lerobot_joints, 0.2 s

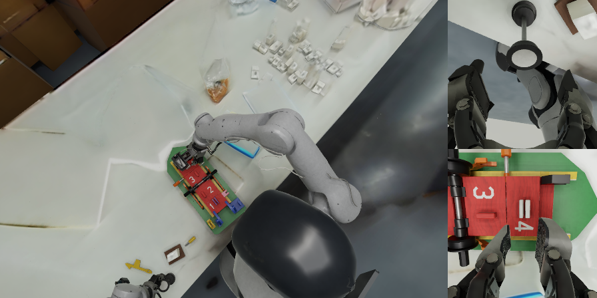R joints 40 -88 -75 -76 19 -41 -1, 502 -52 135, 6 50 -87, 99 -13 0, 29. L joints -88 -43 110 -123 -67 28 -43, 232 382 158, -16 -9 -98, 50 -87 0, 77. Camera 209 44 1186, 20 -22 -95, -74 -68 0
{"right_j1.pos": 40.0, "right_j2.pos": -88.0, "right_j3.pos": -75.1, "right_j4.pos": -76.0, "right_j5.pos": 18.9, "right_j6.pos": -40.9, "right_j7.pos": -1.0, "right_grip.pos": 24, "left_j1.pos": -87.6, "left_j2.pos": -42.7, "left_j3.pos": 109.9, "left_j4.pos": -123.3, "left_j5.pos": -66.6, "left_j6.pos": 28.0, "left_j7.pos": -43.4, "left_grip.pos": 64}

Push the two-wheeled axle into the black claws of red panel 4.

{"right_j1.pos": 40.0, "right_j2.pos": -88.0, "right_j3.pos": -75.1, "right_j4.pos": -76.0, "right_j5.pos": 18.9, "right_j6.pos": -40.9, "right_j7.pos": -1.0, "right_grip.pos": 25, "left_j1.pos": -87.4, "left_j2.pos": -42.6, "left_j3.pos": 109.6, "left_j4.pos": -123.2, "left_j5.pos": -66.7, "left_j6.pos": 28.1, "left_j7.pos": -43.3, "left_grip.pos": 64}
